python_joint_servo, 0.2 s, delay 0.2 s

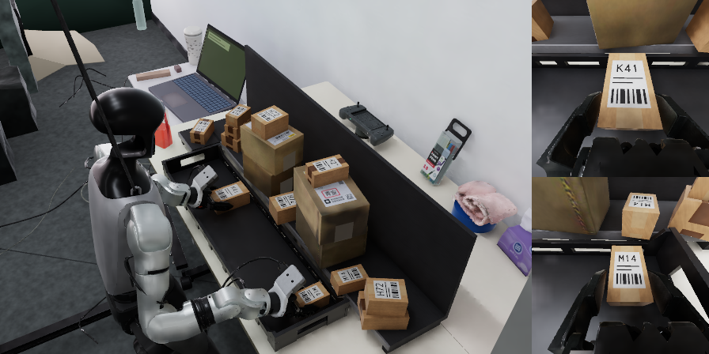R joints 3 -29 -16 -16 27 33 9, 299 -273 28, 90 2 -44, 2 -100 0, 55. L joints 2 31 -22 -38 -42 36 46, 267 137 30, 87 2 -49, 2 -100 0, 67. Camera -117 -874 994, 35 69 -64, 89 -46 -1
right.servo_j([0.061, -0.509, -0.280, -0.277, 0.474, 0.576, 0.164])
right.gripper.move(0.055)
left.servo_j([0.027, 0.535, -0.382, -0.659, -0.726, 0.626, 0.796])
left.gripper.move(0.067)

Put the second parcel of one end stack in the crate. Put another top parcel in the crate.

right.servo_j([0.010, -0.508, -0.322, -0.394, 0.529, 0.750, 0.064])
right.gripper.move(0.056)
left.servo_j([-0.095, 0.539, -0.237, -0.779, -0.974, 0.859, 0.942])
left.gripper.move(0.068)
